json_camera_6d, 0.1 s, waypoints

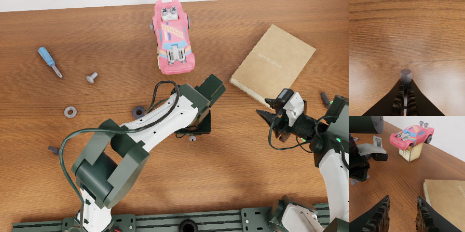R 238 -23 768, -69 -45 57, 64 -75 18, 37. L 55 39 876, 8 29 95, 100 -1 -8, 10. Camera 886, -1 -33 -94
{"right": {"position": [0.238, -0.023, 0.768], "rotation": [-0.351, -0.484, -0.802, 0.636, -0.751, 0.175], "gripper": 0.037}, "left": {"position": [0.055, 0.039, 0.876], "rotation": [0.016, -0.957, 0.288, 0.996, -0.008, -0.083], "gripper": 0.010}}

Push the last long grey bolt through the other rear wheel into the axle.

{"right": {"position": [0.215, -0.021, 0.783], "rotation": [-0.360, -0.545, -0.757, 0.660, -0.722, 0.205], "gripper": 0.036}, "left": {"position": [0.072, -0.001, 0.838], "rotation": [-0.101, -0.968, 0.229, 0.979, -0.137, -0.151], "gripper": 0.005}}
